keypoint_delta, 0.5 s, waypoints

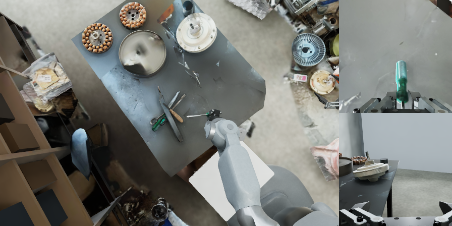R 616 1064 202, -69 27 67, 70 -1 72, 101. L 172 1164 81, -3 96 29, -25 28 -93, 18. Camera 1266, 0 100 8, 100 0 0

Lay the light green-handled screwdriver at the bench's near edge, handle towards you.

L567499485486498488497517445
